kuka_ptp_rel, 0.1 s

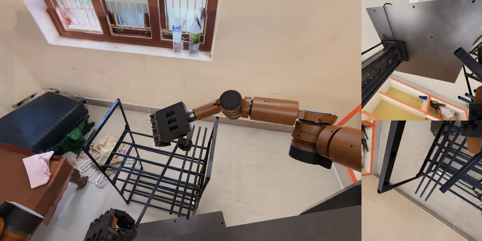R joints 146 -85 30 49 -70 29 -89, 512 -32 302, 12 -30 -95, -60 -79 17, 45, tips -95 -76 147, -100 -120 151, -76 -139 151, -37 -90 43, -19 -109 35. L joints -91 -103 7 74 59 -112 32, 225 157 162, -17 -76 -63, 60 43 -68, 10, tips -97 83 140, -85 99 141, -55 105 134, -37 90 43, -18 109 36. Torso joints 512. Base. Head -8 50. Camera 97 -6 947, 64 -9 -76, -14 -99 0

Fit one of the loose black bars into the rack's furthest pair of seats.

R: PTP_REL {A1 -1.05, A2 -0.40, A3 0.77, A4 -0.71, A5 0.49, A6 -0.02, A7 -1.72}
R: GRIP(44.0)
L: GRIP(8.5)
